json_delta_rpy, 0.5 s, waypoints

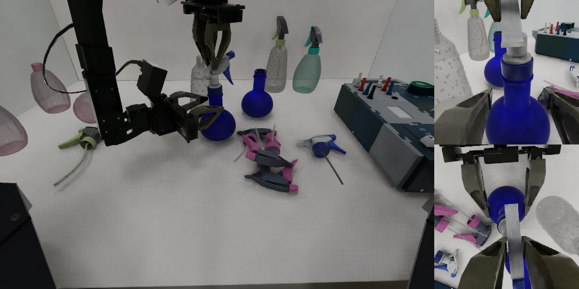R 339 6 177, 1 1 -100, 85 52 2, 15. L 327 9 84, 57 -82 -6, -82 -57 0, 55. Camera -116 -8 310, 80 1 -60, 1 -100 -1

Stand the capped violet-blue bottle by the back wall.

{"right": {"position": {"x": -5.1, "y": -0.4, "z": -2.3}, "rotation": {"roll": -0.7, "pitch": 1.1, "yaw": 18.3}, "grip": 0.00}, "left": {"position": {"x": 2.4, "y": -8.2, "z": -2.8}, "rotation": {"roll": -0.4, "pitch": 0.0, "yaw": -0.6}, "grip": 0.82}}
